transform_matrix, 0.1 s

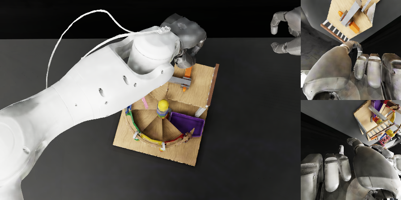R 583 -269 250, 2 26 -97, -100 6 0, 24, tips -48 -78 195, -44 -108 195, -26 -77 96, -8 -80 90, 10 -86 79. L 542 -74 234, -7 -25 -96, 97 -23 -1, 0, tips -40 92 185, -40 97 186, -25 79 99, -6 81 93, 14 87 84. Camera 260 33 1030, 20 0 -98, 2 -100 0
right matrix: -0.059 -0.998 0.018 0.583 -0.964 0.061 0.260 -0.269 -0.261 -0.002 -0.965 0.250; gripper: 0.024; thumb: -0.048 -0.078 0.195; index: -0.044 -0.108 0.195; middle: -0.026 -0.077 0.096; ring: -0.008 -0.080 0.090; little: 0.010 -0.086 0.079
left matrix: 0.221 0.973 -0.070 0.542 0.939 -0.231 -0.255 -0.074 -0.264 -0.009 -0.965 0.234; gripper: 0.000; thumb: -0.040 0.092 0.185; index: -0.040 0.097 0.186; middle: -0.025 0.079 0.099; ring: -0.006 0.081 0.093; little: 0.014 0.087 0.084

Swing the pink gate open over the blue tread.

right matrix: -0.058 -0.998 0.017 0.583 -0.964 0.061 0.260 -0.269 -0.261 -0.002 -0.965 0.250; gripper: 0.026
left matrix: 0.221 0.973 -0.067 0.543 0.939 -0.231 -0.256 -0.074 -0.265 -0.007 -0.964 0.263; index: -0.040 0.096 0.186
